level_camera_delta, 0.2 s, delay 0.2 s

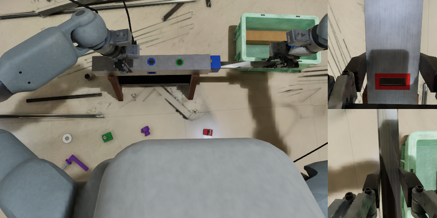R 400 940 327, -25 97 -1, 0 1 100, 25. L -124 928 321, 26 97 1, 2 0 -100, 59. Camera 1196, 0 99 16, 100 0 0

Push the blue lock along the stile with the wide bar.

R433500499500499501475 L500500500500500500459
